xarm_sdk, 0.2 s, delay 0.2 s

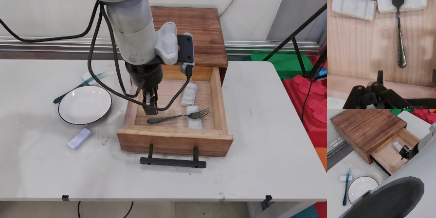R 484 -24 161, 25 -1 -97, -88 -42 -22, 74. Camera 113 -214 622, 59 25 -77, 41 -91 1
arm.set_servo_cartesian([483.5, -23.7, 160.8, -166.9, -6.6, -66.2])
arm.set_gripper_position(713)

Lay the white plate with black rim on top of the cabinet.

arm.set_servo_cartesian([474.7, -18.0, 164.5, -165.5, -1.4, -66.7])
arm.set_gripper_position(675)
